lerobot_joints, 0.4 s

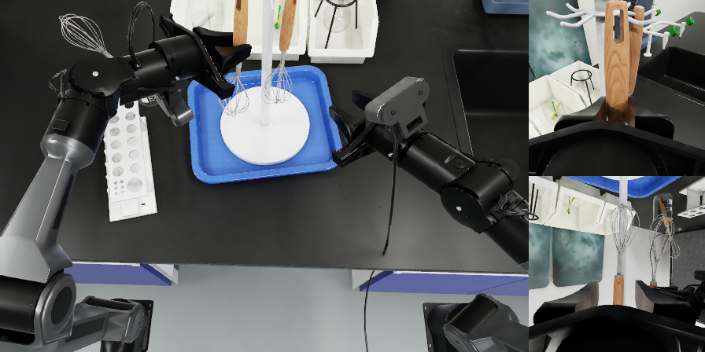R joints 38 69 -57 3 15 -2, 297 -70 301, 75 58 -32, -61 79 -2, 39. L joints -8 85 -75 -71 46 -103, 379 98 336, 58 -73 -36, -79 -62 0, 21. Camera -39 55 807, 40 0 -92, 1 -100 1
{"right_j1.pos": 37.7, "right_j2.pos": 68.9, "right_j3.pos": -57.5, "right_j4.pos": 3.2, "right_j5.pos": 14.5, "right_j6.pos": -2.5, "right_grip.pos": 46, "left_j1.pos": -7.8, "left_j2.pos": 84.8, "left_j3.pos": -75.4, "left_j4.pos": -70.7, "left_j5.pos": 46.0, "left_j6.pos": -103.0, "left_grip.pos": 25}

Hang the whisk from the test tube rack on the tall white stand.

{"right_j1.pos": 37.7, "right_j2.pos": 68.9, "right_j3.pos": -57.5, "right_j4.pos": 3.2, "right_j5.pos": 14.5, "right_j6.pos": -2.5, "right_grip.pos": 47, "left_j1.pos": -9.0, "left_j2.pos": 87.1, "left_j3.pos": -75.9, "left_j4.pos": -71.9, "left_j5.pos": 44.2, "left_j6.pos": -101.0, "left_grip.pos": 0}
